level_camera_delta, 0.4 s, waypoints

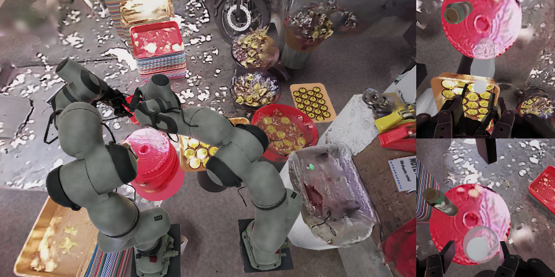R -310 1003 698, -36 93 10, 18 -4 98, 63. L -380 915 693, 41 91 10, -24 0 97, 53. Camera 1715, 0 86 51, 100 0 0

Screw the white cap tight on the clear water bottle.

R524513507499479552516 L500500500500500500501
